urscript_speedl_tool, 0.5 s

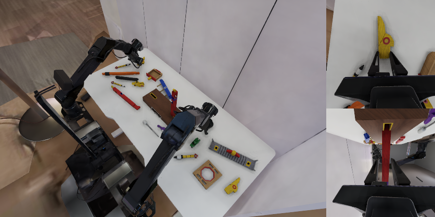R 78 781 530, -58 43 69, -77 0 -64, 35. L -183 886 1027, 23 89 40, 86 1 -50, 29. Camera 900, 0 82 57, 100 0 0

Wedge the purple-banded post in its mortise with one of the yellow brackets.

speedl(in_tool([-0.034, 0.016, -0.027, 0.02, -0.05, -0.55]), a=5) # right
rq_move(160) # right
speedl(in_tool([-0.008, 0.052, -0.086, -0.04, 0.09, 0.03]), a=5) # left
rq_move(255) # left
